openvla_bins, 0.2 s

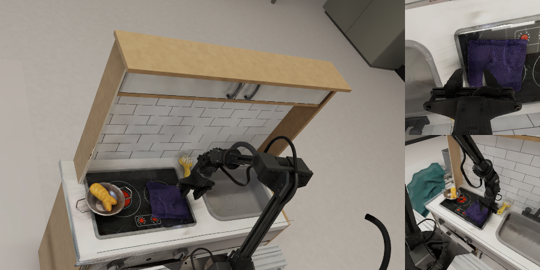R -34 157 1063, -42 64 64, -88 -13 -45, 33. Camera 912, 42 -63 -65

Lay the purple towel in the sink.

126 132 132 128 128 128 154
